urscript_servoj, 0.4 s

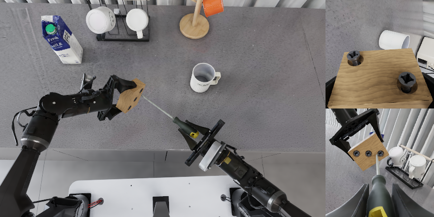R joints 36 60 -12 -19 -44 -4, 216 -82 169, 67 74 1, 70 -64 33, 27. L joints -8 82 -62 -58 54 -20, 321 100 173, 36 -74 -57, 45 -40 80, 88. Camera 66 1 789, 33 -2 -94, -3 -100 1
servoj([0.6200, 1.0518, -0.2119, -0.3234, -0.7757, -0.0711]) # right
rq_move(185) # right
servoj([-0.1469, 1.4236, -1.0776, -1.0042, 0.9376, -0.3520]) # left
rq_move(29) # left

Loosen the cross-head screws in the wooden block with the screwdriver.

servoj([0.5587, 1.0840, -0.2157, -0.4163, -0.8064, 1.0581]) # right
rq_move(255) # right
servoj([-0.1279, 1.4229, -1.0812, -0.9934, 0.8989, -0.3691]) # left
rq_move(134) # left
